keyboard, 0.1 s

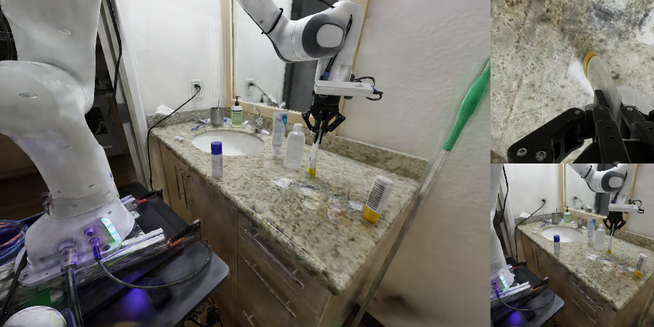R 240 201 588, -2 100 -2, -99 -2 12, 9. Camera 330, 1 45 90, 100 -2 0

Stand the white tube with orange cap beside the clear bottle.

> x9
